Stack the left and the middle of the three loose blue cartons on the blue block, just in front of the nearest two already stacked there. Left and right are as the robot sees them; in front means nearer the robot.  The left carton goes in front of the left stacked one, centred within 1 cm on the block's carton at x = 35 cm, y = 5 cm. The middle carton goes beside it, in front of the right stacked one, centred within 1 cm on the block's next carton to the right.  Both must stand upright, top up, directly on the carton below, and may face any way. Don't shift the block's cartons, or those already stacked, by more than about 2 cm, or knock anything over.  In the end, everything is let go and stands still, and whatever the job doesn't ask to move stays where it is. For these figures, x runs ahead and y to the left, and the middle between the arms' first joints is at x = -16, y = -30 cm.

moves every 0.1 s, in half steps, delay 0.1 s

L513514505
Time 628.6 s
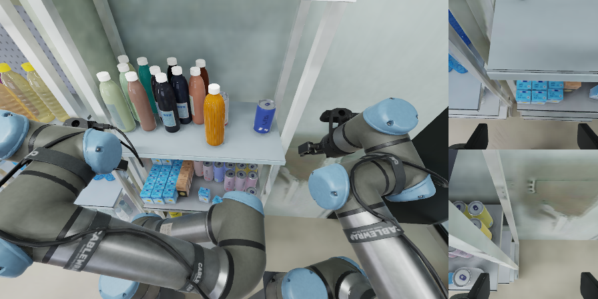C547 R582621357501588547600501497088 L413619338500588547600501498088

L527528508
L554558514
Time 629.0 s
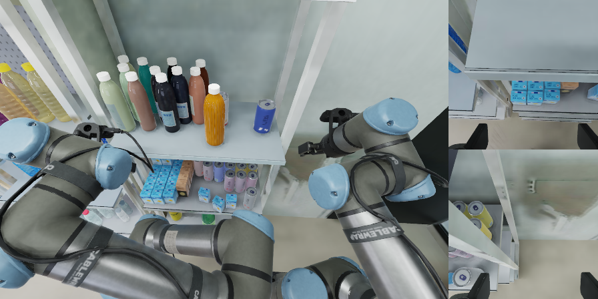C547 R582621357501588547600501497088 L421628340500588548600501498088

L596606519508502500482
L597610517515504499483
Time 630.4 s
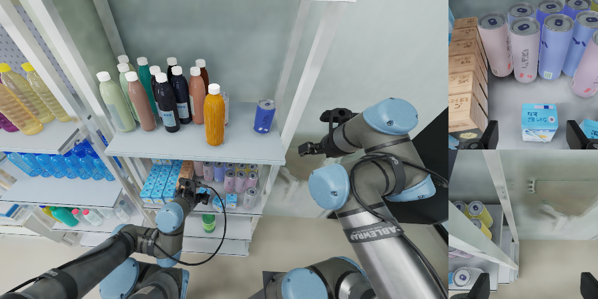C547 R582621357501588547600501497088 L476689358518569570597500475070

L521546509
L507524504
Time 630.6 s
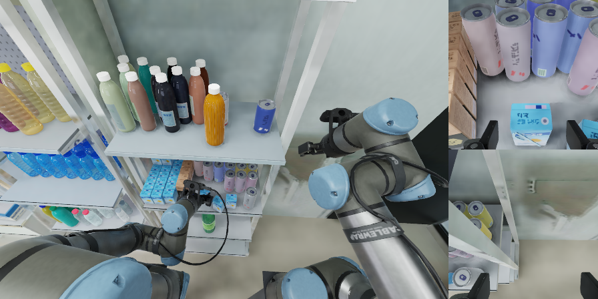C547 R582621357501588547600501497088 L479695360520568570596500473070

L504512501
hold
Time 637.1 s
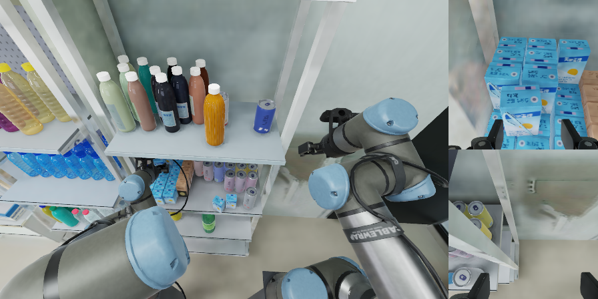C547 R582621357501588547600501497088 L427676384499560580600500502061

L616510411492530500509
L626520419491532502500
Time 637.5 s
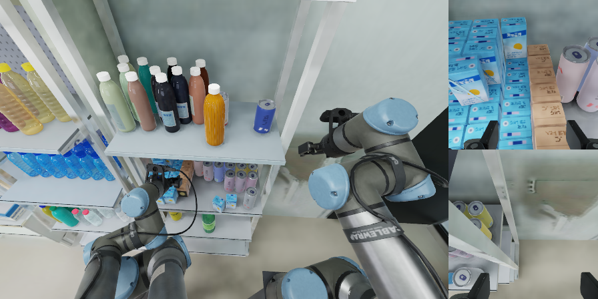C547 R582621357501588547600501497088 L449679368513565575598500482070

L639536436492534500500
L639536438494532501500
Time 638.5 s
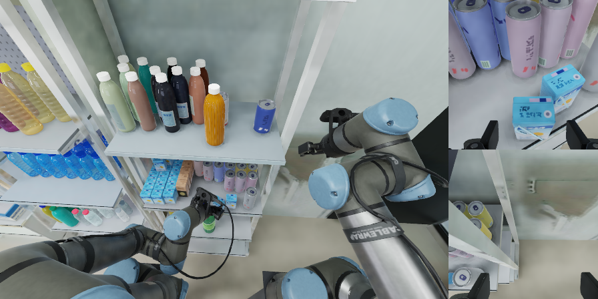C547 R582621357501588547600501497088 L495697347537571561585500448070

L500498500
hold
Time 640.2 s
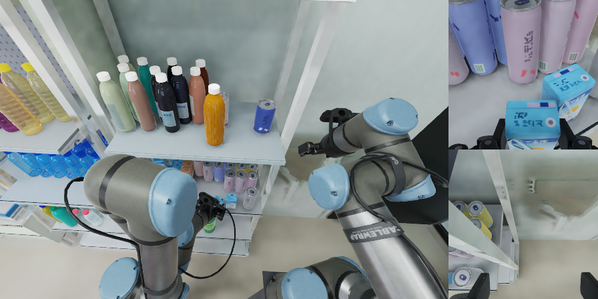C547 R582621357501588547600501497088 L498704352540563567586500449050

L500500500500500500460
L500500500500500500460
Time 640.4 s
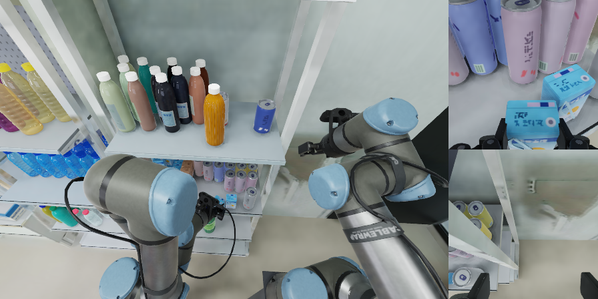C547 R582621357501588547600501497088 L498704352539563567586500449050

L500500500500500500460
hold
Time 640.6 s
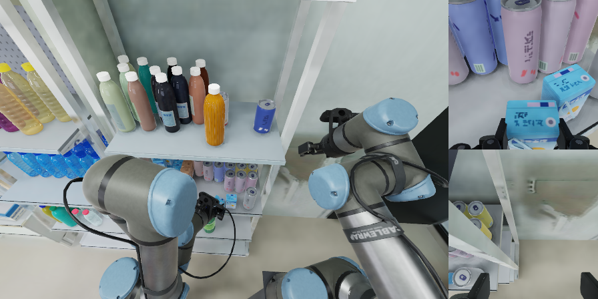C547 R582621357501588547600501497088 L498704352539563567586500449050

hold
hold
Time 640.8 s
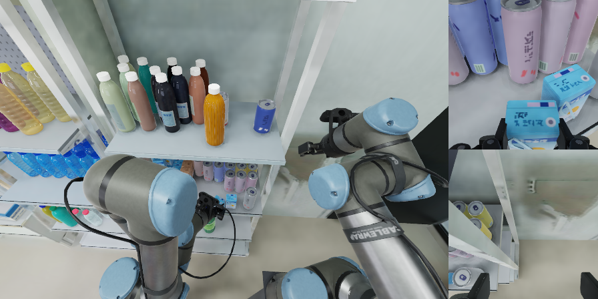C547 R582621357501588547600501497088 L498704352539563567586500449050

L498484502
L496466501
L481428510505492497490
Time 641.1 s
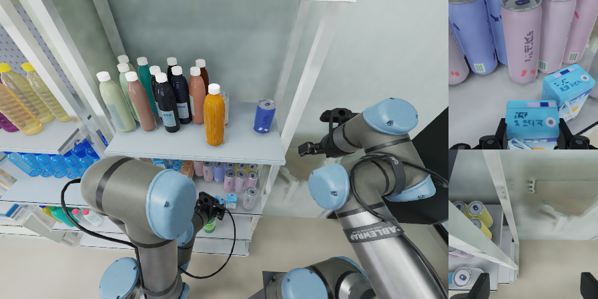C547 R582621357501588547600501497088 L497702352539563567586500449050

L467406519507484495490
L437382535511472494490
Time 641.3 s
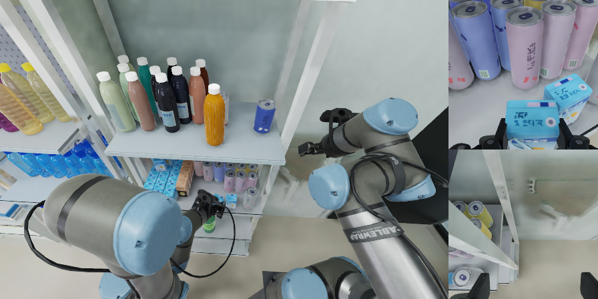C547 R582621357501588547600501497088 L495694353537562569588500453050

L417378543513464495490
L393384550518458494490
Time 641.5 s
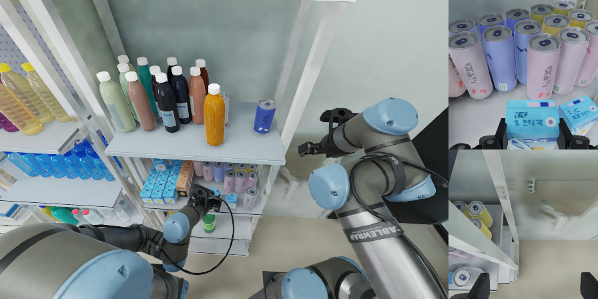C547 R582621357501588547600501497088 L490686355533560573591500459050

L384396552518456494490
L369416553519456496490
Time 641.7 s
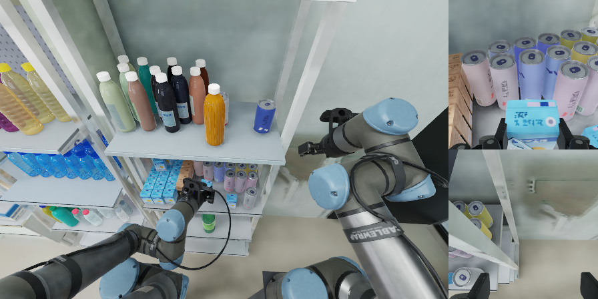C547 R582621357501588547600501497088 L480676360524555580596500472050

L364428552519456496490
L354454550519456498490
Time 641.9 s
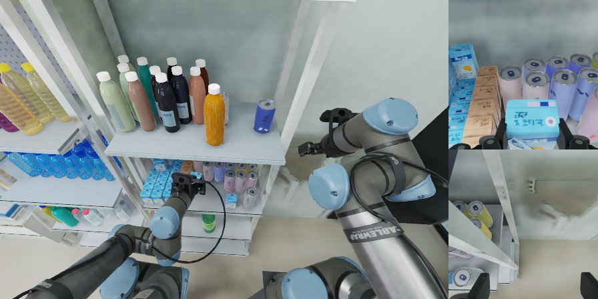C547 R582621357501588547600501497088 L465667366510548587599500489050

L352472549515456499490
L371504547506458501490
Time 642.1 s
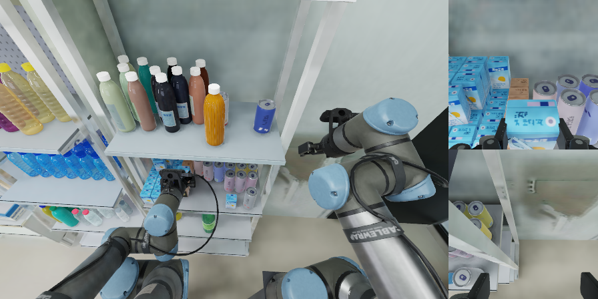C547 R582621357501588547600501497088 L452664370498544590600500503050

L389522547498462500490
L427544545486466497490
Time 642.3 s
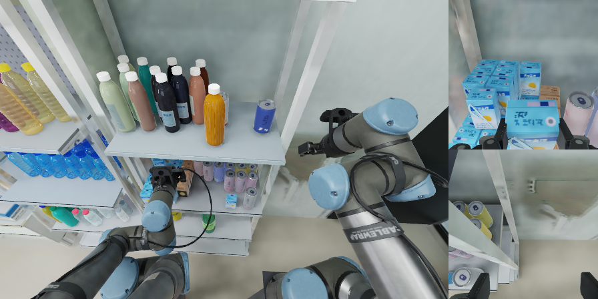C547 R582621357501588547600501497088 L442666374486544589599500515050

L447550546480468496490
L482552537477476493490
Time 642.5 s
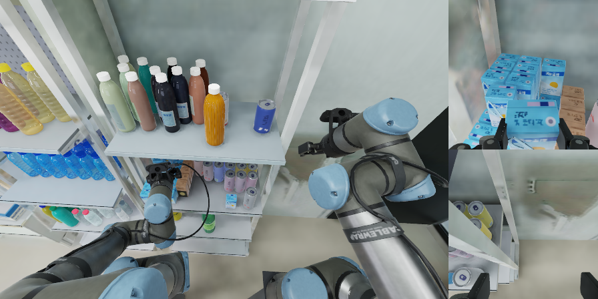C547 R582621357501588547600501497088 L436670378478549584597500525050

L494546529479482493490
L503524515489492495490
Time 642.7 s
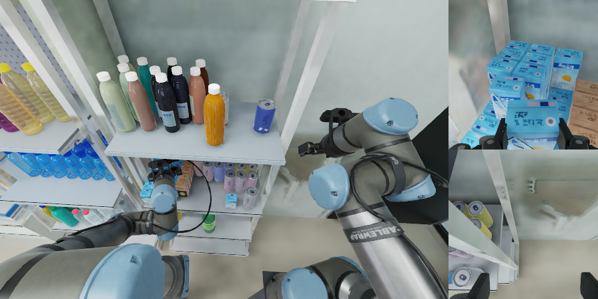C547 R582621357501588547600501497088 L435675381474556579595500531050

L500510508496496499490
hold
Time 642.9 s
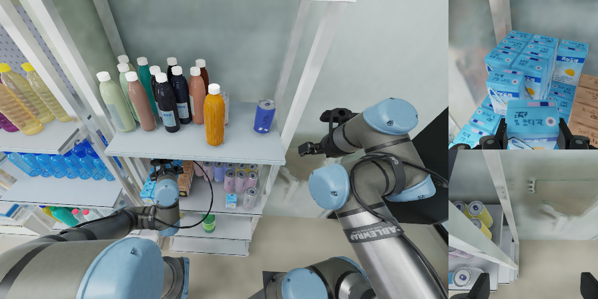C547 R582621357501588547600501497088 L435676382473557578594500533050

hold
hold
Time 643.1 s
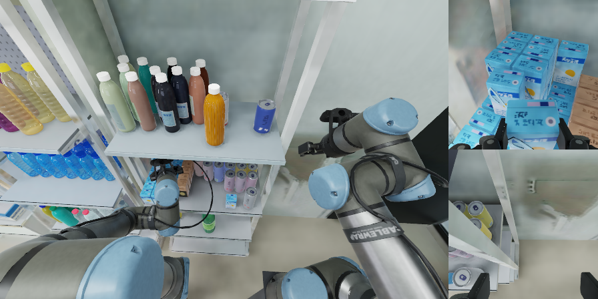C547 R582621357501588547600501497088 L435676382473557577594500533050

hold
L504510519496500499490
L507522541494500499490
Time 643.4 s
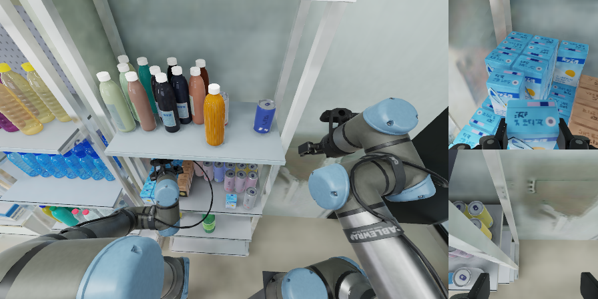C547 R582621357501588547600501497088 L435676382473557577594500533050

L507530561491500496490
L504528566491498496490
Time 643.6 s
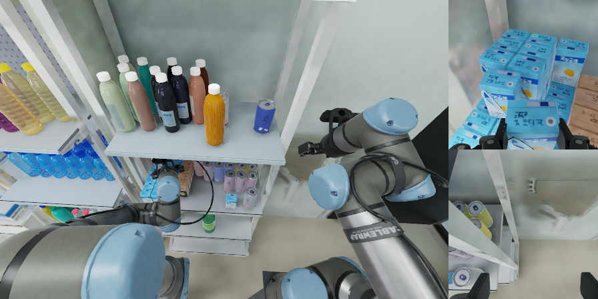C547 R582621357501588547600501497088 L436679388473560576594500533050

L487518548493498496490
L473510529
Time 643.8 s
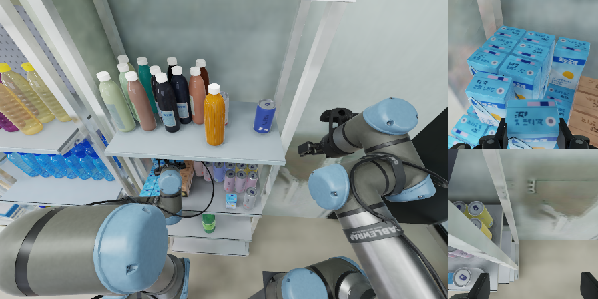C547 R582621357501588547600501497088 L436681393474562574594500534050

L461502510
L461500508
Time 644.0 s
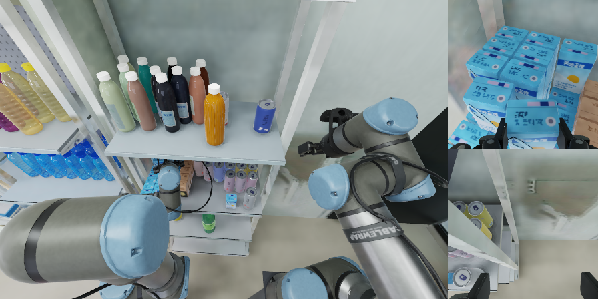C547 R582621357501588547600501497088 L433682394474562574594500534050

L460502505
L460502504
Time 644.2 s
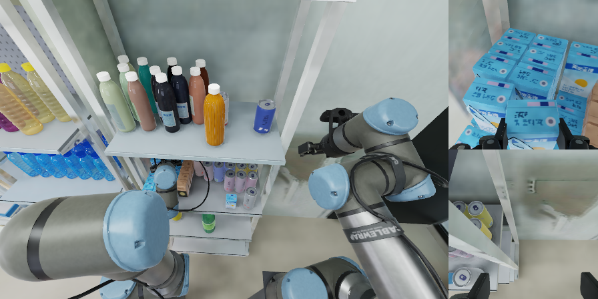C547 R582621357501588547600501497088 L430682395474562574594500534050

L475504509498504500490
L491508512498508500490
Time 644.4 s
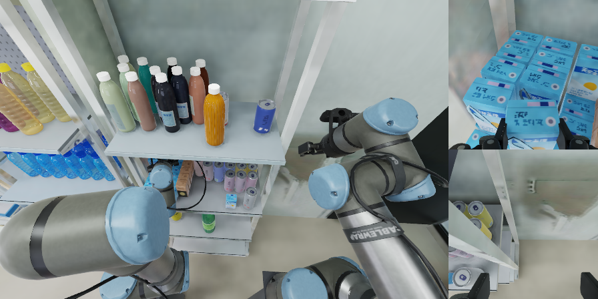C547 R582621357501588547600501497088 L426682396474562574594500533050

L500508510498508500514
L499506504500504500508
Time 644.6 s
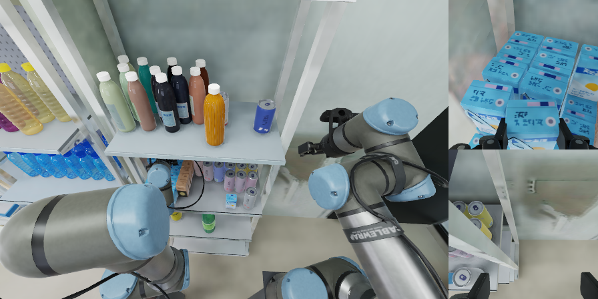C547 R582621357501588547600501497088 L426682397476563574595500531050

L498504500500500500508
hold
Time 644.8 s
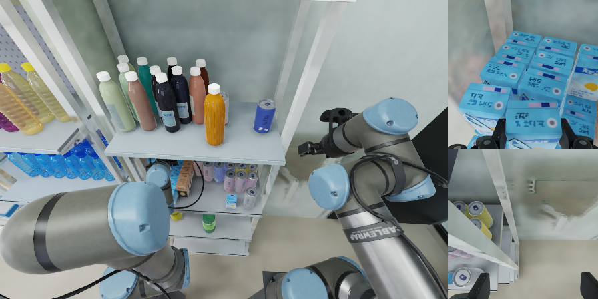C547 R582621357501588547600501497088 L426682397477563574595500530057

hold
hold
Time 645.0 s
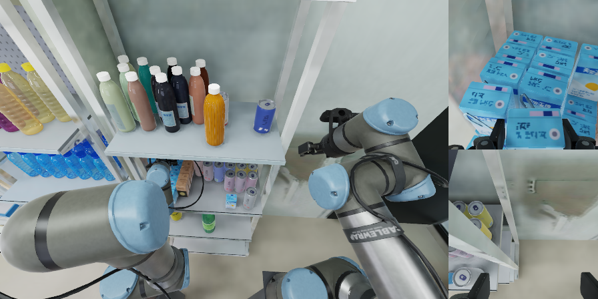C547 R582621357501588547600501497088 L426683397476563574595500530057

hold
L505490487504500501500
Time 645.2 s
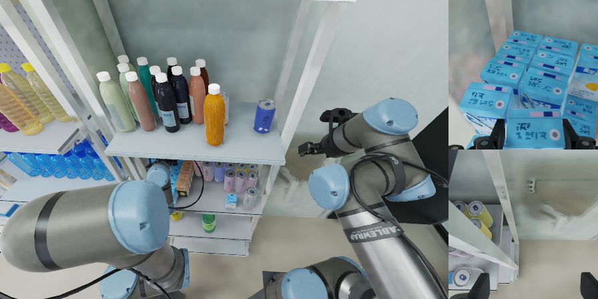C547 R582621357501588547600501497088 L426683397476563574595500530057

L510482474507500504500
L519462449513502505530
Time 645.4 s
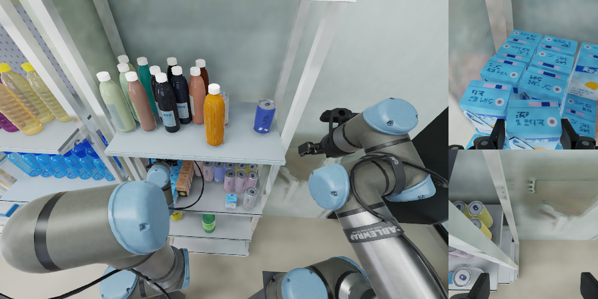C547 R582621357501588547600501497088 L427682395476561575595500530057

L525454432515504505530
L530448421514504503529
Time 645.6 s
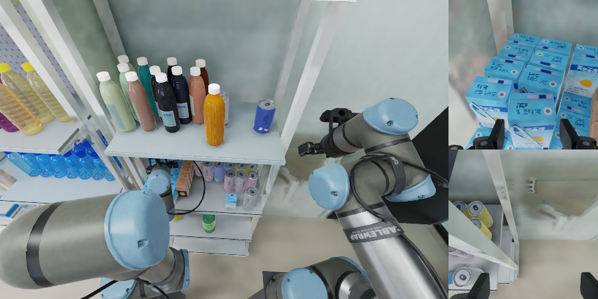C547 R582621357501588547600501497088 L429678389476557578596500529071

L532450421510504502516
L526462438506504501500
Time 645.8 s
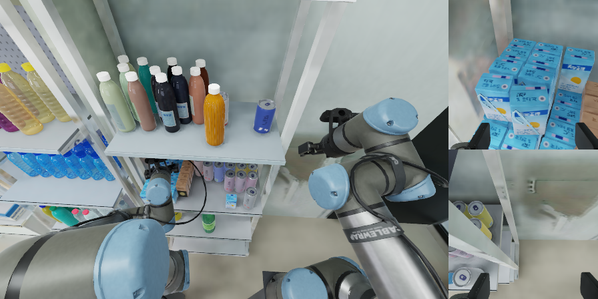C547 R582621357501588547600501497088 L432673382477555580596500528087

L519472453
L509488479
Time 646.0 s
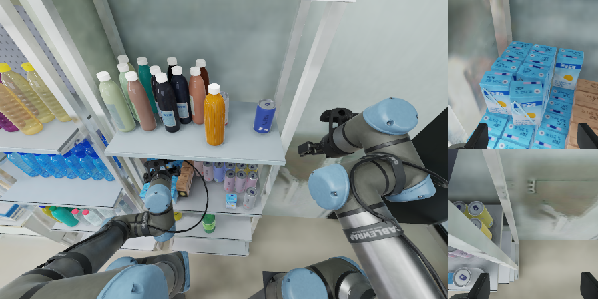C547 R582621357501588547600501497088 L433671378477554581596500527087

L504494491
hold
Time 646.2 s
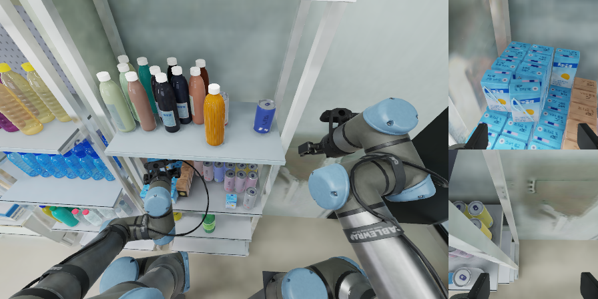C547 R582621357501588547600501497088 L434670376477553581596500527087

hold
hold
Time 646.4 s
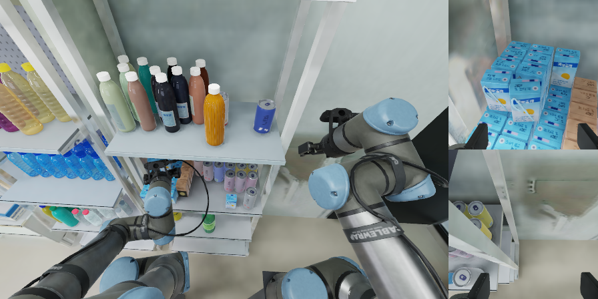C547 R582621357501588547600501497088 L434670376477553581596500527087

hold
hold
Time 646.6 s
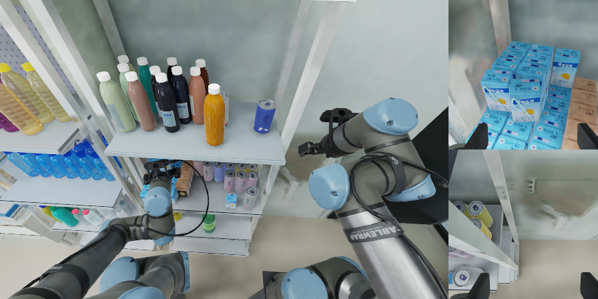C547 R582621357501588547600501497088 L434670376477553582596500527087

hold
hold
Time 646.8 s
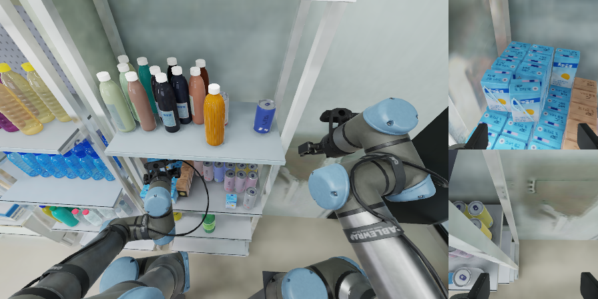C547 R582621357501588547600501497088 L434670376477553582596500527087

hold
hold
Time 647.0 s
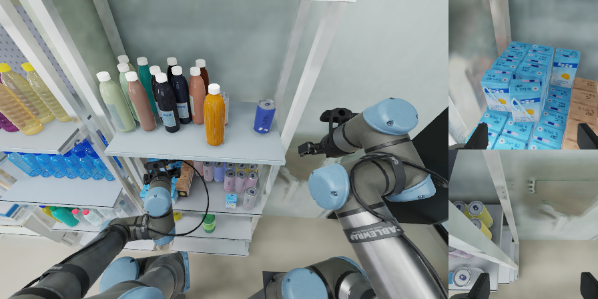C547 R582621357501588547600501497088 L434670376477553582596500527087

hold
hold
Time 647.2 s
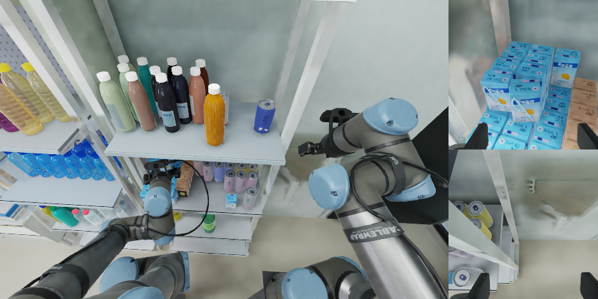C547 R582621357501588547600501497088 L434670376477553582596500527087

hold
hold
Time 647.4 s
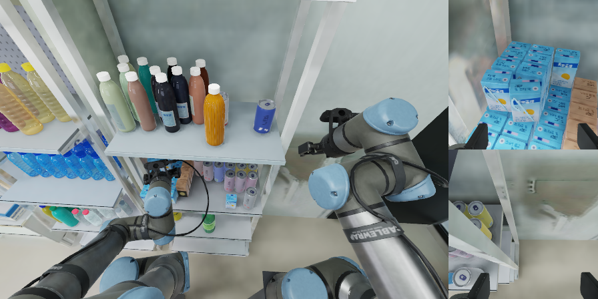C547 R582621357501588547600501497088 L434670376477553582596500527087

done
